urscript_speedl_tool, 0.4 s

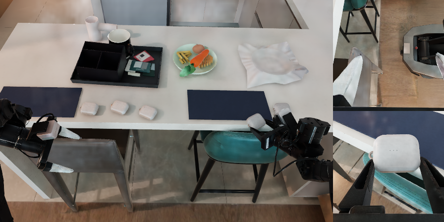R 330 698 479, -46 38 80, 86 0 50, 59. L -256 657 350, 83 56 2, 2 0 -100, 100. Camera 751, 2 79 61, 100 -2 0

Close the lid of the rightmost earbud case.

speedl(in_tool([-0.004, 0.136, -0.038, -0.28, -0.14, 0.12]), a=5) # right
rq_move(207) # right
speedl(in_tool([0.000, 0.000, 0.000, 0.00, 0.00, 0.00]), a=5) # left
rq_move(0) # left
